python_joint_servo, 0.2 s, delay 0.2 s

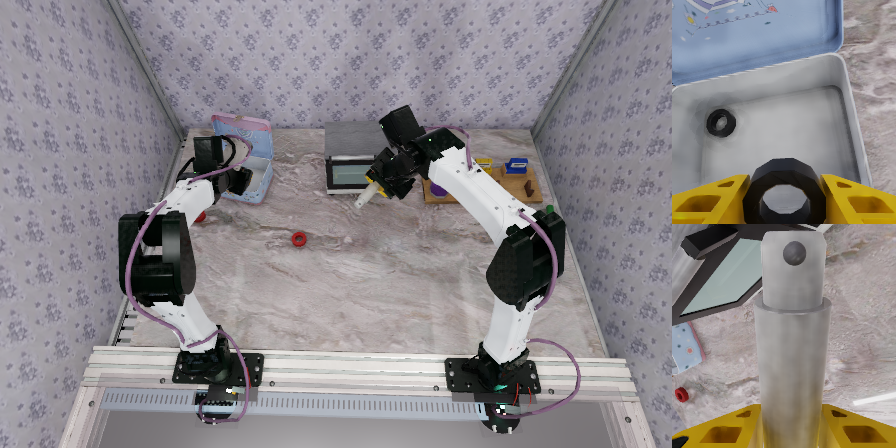R joints 31 107 103 -57 -8 69, 384 -51 198, 34 35 -87, -51 -71 -49, 24. L joints 3 99 66 -10 7 23, 475 312 125, 72 -7 -69, -30 -93 -22, 31. Camera -167 13 906, 53 4 -85, 3 -100 -2
right.servo_j([0.541, 1.861, 1.789, -0.993, -0.134, 1.207])
right.gripper.move(0.024)
left.servo_j([0.054, 1.735, 1.160, -0.179, 0.115, 0.401])
left.gripper.move(0.031)

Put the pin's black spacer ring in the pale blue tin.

right.gripper.move(0.012)
left.servo_j([0.134, 2.037, 1.537, -0.500, 0.181, 0.286])
left.gripper.move(0.020)
